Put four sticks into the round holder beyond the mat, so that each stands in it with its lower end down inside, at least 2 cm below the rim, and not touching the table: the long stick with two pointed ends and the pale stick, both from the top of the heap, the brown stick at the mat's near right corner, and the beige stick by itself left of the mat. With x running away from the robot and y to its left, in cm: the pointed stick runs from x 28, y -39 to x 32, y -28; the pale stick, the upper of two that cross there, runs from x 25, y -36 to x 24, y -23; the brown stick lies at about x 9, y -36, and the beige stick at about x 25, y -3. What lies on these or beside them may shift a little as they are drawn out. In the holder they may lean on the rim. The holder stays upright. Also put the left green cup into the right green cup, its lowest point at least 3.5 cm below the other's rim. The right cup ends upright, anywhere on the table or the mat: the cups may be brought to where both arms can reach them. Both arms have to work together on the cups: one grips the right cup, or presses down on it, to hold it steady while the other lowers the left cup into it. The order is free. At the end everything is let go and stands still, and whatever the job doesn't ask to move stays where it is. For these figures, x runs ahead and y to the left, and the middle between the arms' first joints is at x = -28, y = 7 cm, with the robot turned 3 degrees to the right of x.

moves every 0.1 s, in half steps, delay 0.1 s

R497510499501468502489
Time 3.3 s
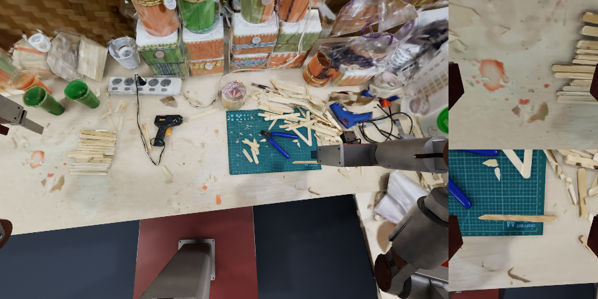C574 R577627281500597525600499504085e597612210 L367625297501600496600499504084e361601237

R498518504504436502489 L496502500
R498526504504424502483 L496502500
R498528504502418503486
R498526504502418503482
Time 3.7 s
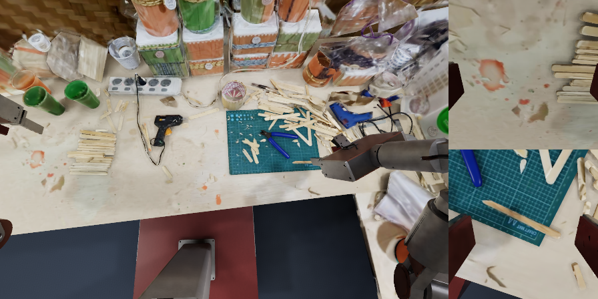C574 R575631281486596523585500552065e606611206 L367625297501600496600499504084e361601237

R498526504504418502486
R498526504504418502482
R499526505504418502485
R499524505504424502484
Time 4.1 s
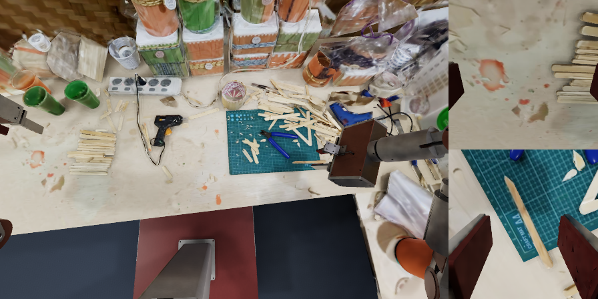C574 R574638279472596509535501594041e616606207 L367625297501600496600499504084e361601237

R499520505501432502488
R500510507501464502494
R502498511
R504498507
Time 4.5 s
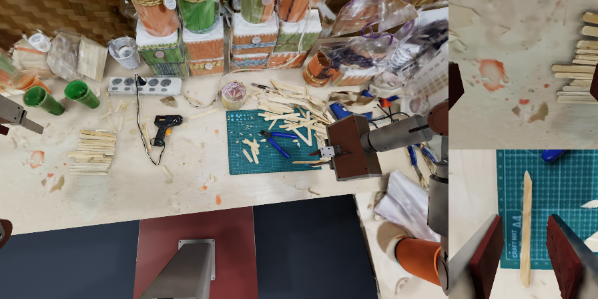C574 R573642280469595498496500600028e620603212 L367625297501600496600499504084e361601237

R503498505
R501498506
R502498508
R501498506
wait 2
R488514500501500478500
R478528501501500458500
R476532502501500458500
R477532504502500464500
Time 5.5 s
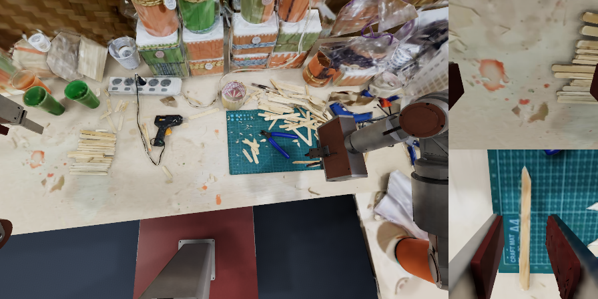C574 R571645280487599499497500600027e616604216 L367625297501600496600499504084e361601237

R488526502501498481500
R497518502
R500514500
R500510500
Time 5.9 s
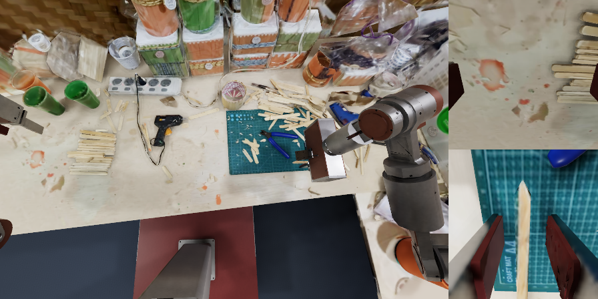C574 R568650280500600500496500600027e611605220 L367625297501600496600499504084e361601237

R500504500500500500495
R500502500500500500495
R500500500500500500491
R500500500500500500491
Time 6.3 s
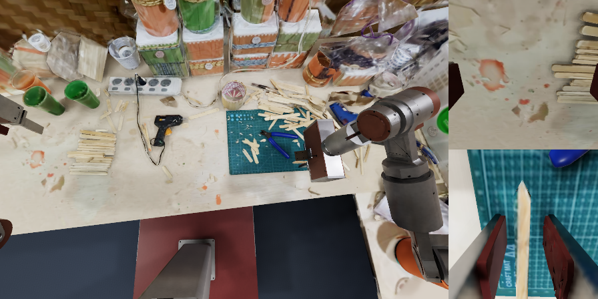C574 R568651280500600500496500600021e611605219 L367625297501600496600499504084e361601237

R500500500500500500491
R500500500500500500492
R501500502500500500494
R500500500500500500495
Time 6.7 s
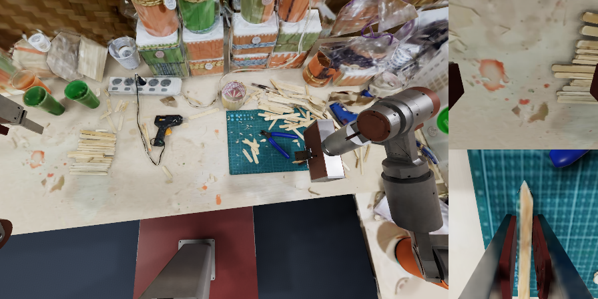C574 R568651280500600500496500600009e611605219 L367625297501600496600499504084e361601237

R500500500500500500495
R500500500500500500495
R500500500500500500495
R500500500500500500506
hold
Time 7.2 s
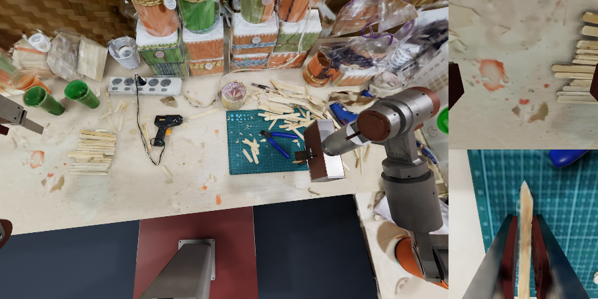C574 R568651280500600500496500600008e611605219 L367625297501600496600499504084e361601237

hold
hold
R494462506501504502500
R488424511501508506500
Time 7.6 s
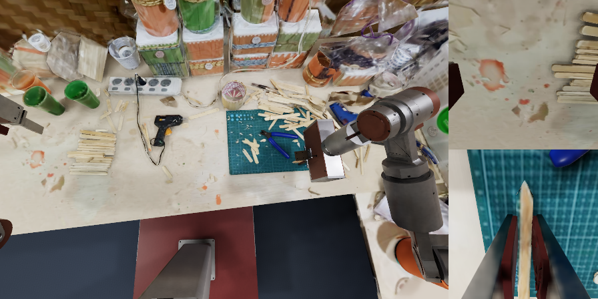C574 R569650280500600500497500600009e611605220 L367625297501600496600499504084e361601237

R463418540504520519500
R436420562505534529500
R426430568508538534500
R424438569509540536500
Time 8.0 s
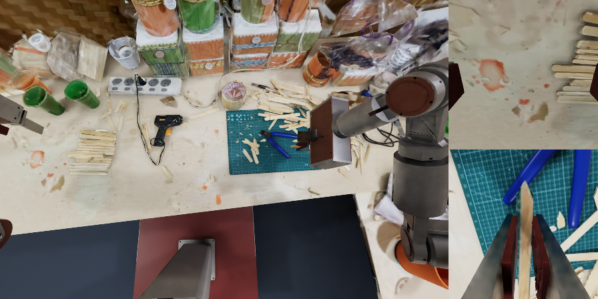C574 R559633290485599505517498599009e604604228 L367625297501600496600499504084e361601237

R426448568512542537500
R429456569515540535500
R433466564517540534500
R434470561520542535500
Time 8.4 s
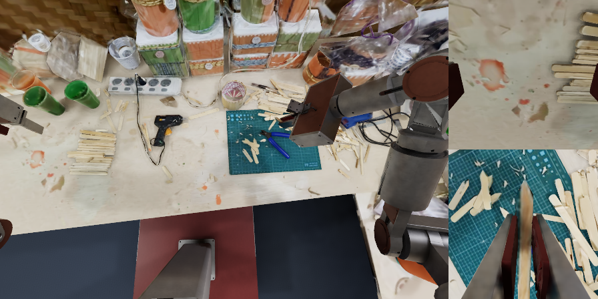C574 R545624303465592519543498590009e594605230 L367625297501600496600499504084e361601237

R440476553517538529500
R447480549515534526500
R471490526510518513500
R493500504
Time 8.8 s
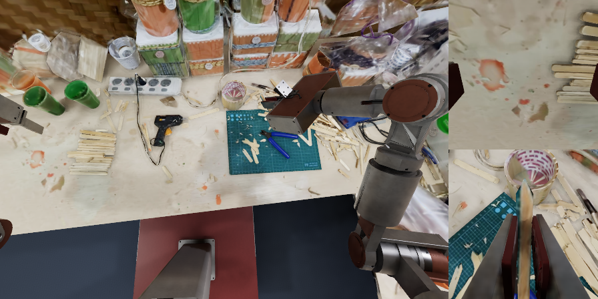C574 R532618316454577544569500572008e582611223 L367625297501600496600499504084e361601237

hold
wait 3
R479498528506510506500
R459494558510520510500
R446494575513526511500
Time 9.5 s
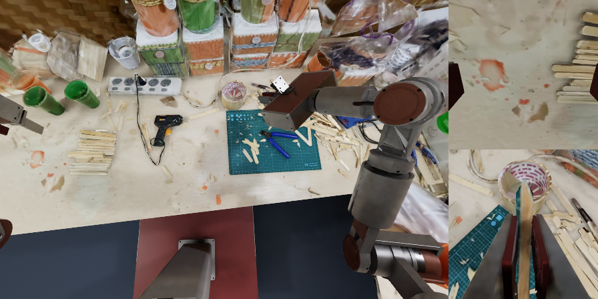C574 R529617321455574550573499568008e577612222 L367625297501600496600499504084e361601237

R437492587516530512500
R434494586518530511500
R434498586518528511500
R453528559511516507500
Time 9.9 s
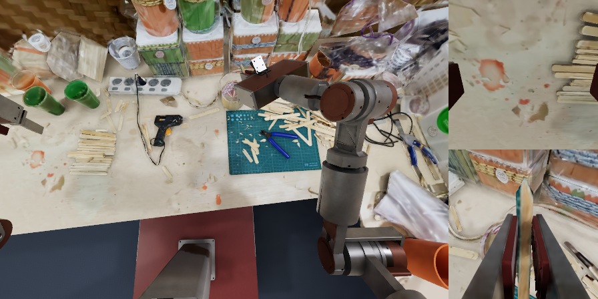C574 R516616339463564567587499549008e564612221 L367625297501600496600499504084e361601237

R473556534505506504500
R493566511
R500560496
R503550494
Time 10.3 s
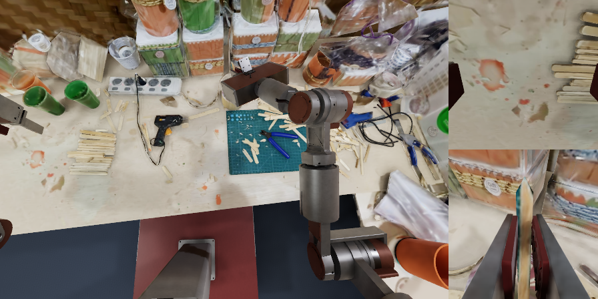C574 R511626346465560572590499544008e559612219 L367625297501600496600499504084e361601237

R503536494
R501516495500500500516
R499506498500500500516
R500502500500500500506
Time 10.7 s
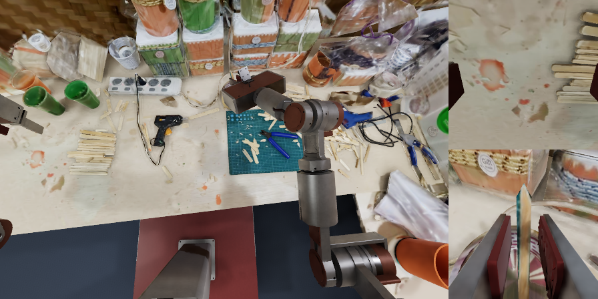C574 R512632345465560572590499544020e560613216 L367625297501600496600499504084e361601237

hold
hold
hold
hold
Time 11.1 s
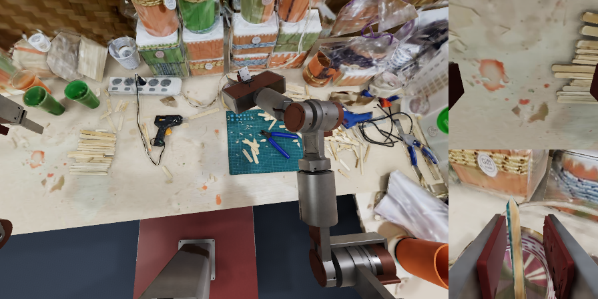C574 R512633345465560572590499544024e561613216 L367625297501600496600499504084e361601237

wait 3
R508468477499498498500
R517436453499496498500
R493454439489466488500
R465480435478436478500
R455496450479426475500
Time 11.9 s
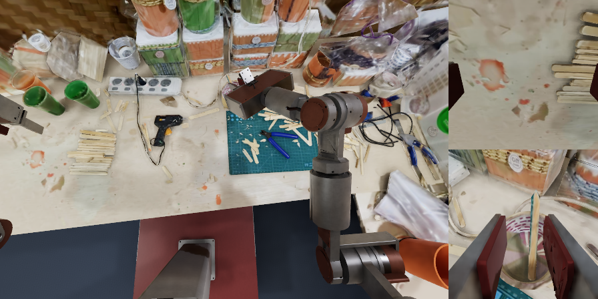C574 R511625334457567560580497560024e565612220 L367625297501600496600499504084e361601237

R451514459481426474500
R447528468481424471500
R446534478486424471500
R443542489492424470500
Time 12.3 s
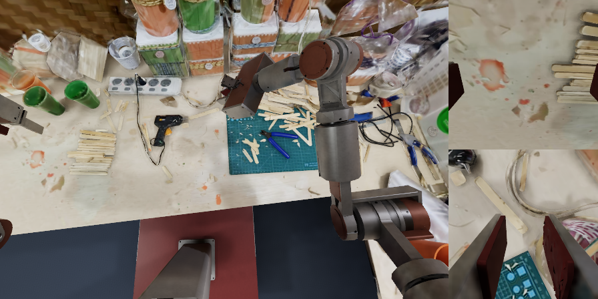C574 R501630325449584521532496595024e568601242 L367625297501600496600499504084e361601237

R442548496495424468500
R449548499498432469505
R453544502500438472505
R471522503498466485500
